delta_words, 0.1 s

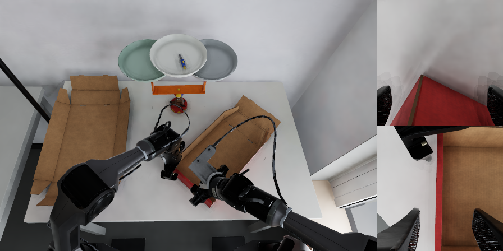R 62 732 199, -31 91 28, 68 1 73, 54. L -20 822 293, 9 100 -1, 21 0 98, 94. Camera 850, 3 87 48, 100 -3 0

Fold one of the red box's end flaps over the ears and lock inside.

R right 4 down 22 near 3 tipaway 0 open 5 L right 0 tipaway 0 open 1
